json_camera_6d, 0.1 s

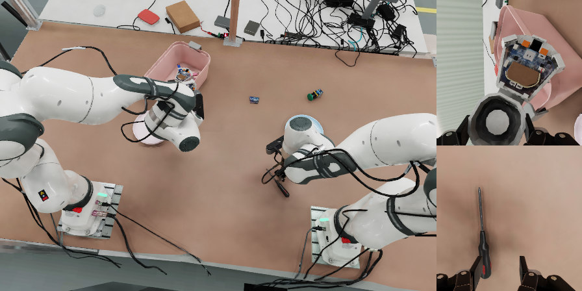R 297 133 1105, 10 58 81, 84 -48 24, 49. L -191 -230 1051, -28 -65 70, 2 73 69, 66. Camera 1122, 2 -41 -91
{"right": {"position": [0.297, 0.133, 1.105], "rotation": [-0.529, -0.661, 0.532, 0.843, -0.481, 0.240], "gripper": 0.049}, "left": {"position": [-0.191, -0.230, 1.051], "rotation": [0.959, -0.208, 0.193, 0.020, 0.728, 0.685], "gripper": 0.066}}

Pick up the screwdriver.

{"right": {"position": [0.276, 0.160, 1.089], "rotation": [-0.535, -0.668, 0.518, 0.839, -0.490, 0.234], "gripper": 0.050}, "left": {"position": [-0.175, -0.150, 1.075], "rotation": [0.864, -0.494, -0.100, 0.474, 0.729, 0.493], "gripper": 0.026}}
